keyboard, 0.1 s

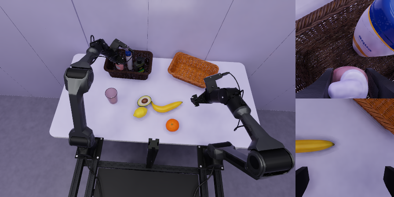R 289 762 421, -17 88 45, 94 0 35, 97. L -156 843 716, 28 89 36, 79 0 -62, 43. Camera 953, 2 88 47, 100 -2 0

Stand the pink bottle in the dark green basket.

L> f4 x43
